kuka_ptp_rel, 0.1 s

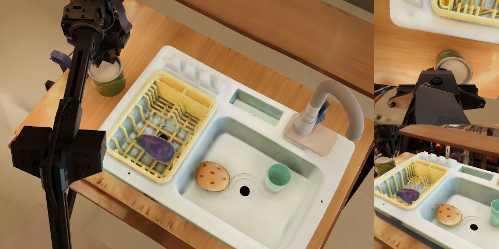R joints 26 34 -28 -2 83 110, 395 185 70, 1 0 -100, -99 -10 -1, 9. Camera 52 -165 790, 36 20 -91, 48 -87 0

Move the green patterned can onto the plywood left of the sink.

PTP_REL {A1 0.07, A2 0.08, A3 0.51, A4 0.00, A5 -0.65, A6 0.10}
GRIP(0.0)
